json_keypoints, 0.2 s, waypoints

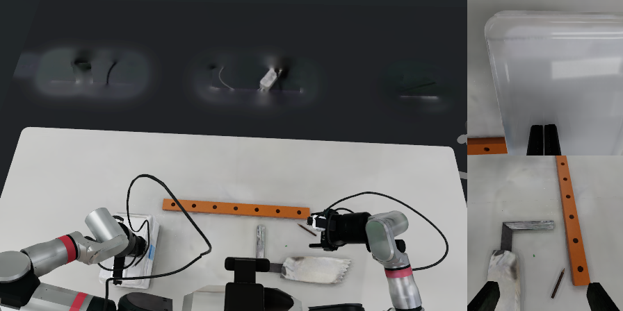R 297 -233 203, 11 64 -76, 99 -10 6, 86. L 226 359 160, 0 0 -100, 5 100 0, 0. Camera 27 6 1352, 42 3 -91, 4 -100 -1
{"right": {"points": [284.4, -309.6, 294.4, 245.0, -227.7, 199.8, 350.0, -238.6, 205.8]}, "left": {"points": [225.8, 358.8, 279.8, 226.0, 368.7, 159.8, 225.0, 348.7, 159.8]}}

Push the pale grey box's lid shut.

{"left": {"points": [225.9, 358.6, 277.0, 226.1, 368.5, 157.0, 225.1, 348.5, 157.0]}}
